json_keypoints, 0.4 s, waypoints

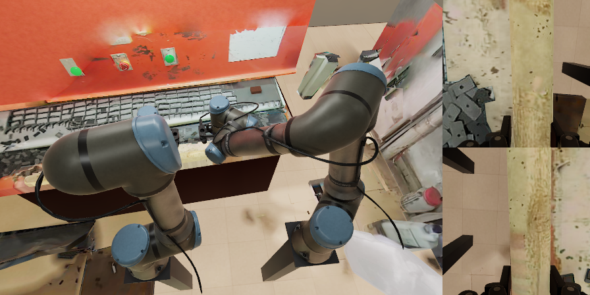R 434 0 28, 0 0 -100, 100 8 0, 40. L 413 266 28, 0 0 -100, -100 -8 0, 39. Camera -178 41 967, 56 -4 -83, -8 -100 -1
{"right": {"points": [433.8, -0.3, 148.4, 404.5, -2.5, 28.3, 463.9, 2.5, 28.5]}, "left": {"points": [412.7, 266.1, 148.3, 383.2, 263.7, 28.3, 442.1, 268.4, 28.2]}}

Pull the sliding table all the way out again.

{"right": {"points": [408.1, -1.2, 148.8, 378.6, -3.4, 28.8, 437.9, 1.6, 28.8]}, "left": {"points": [386.7, 264.2, 147.0, 356.7, 261.8, 27.1, 415.8, 266.5, 26.9]}}
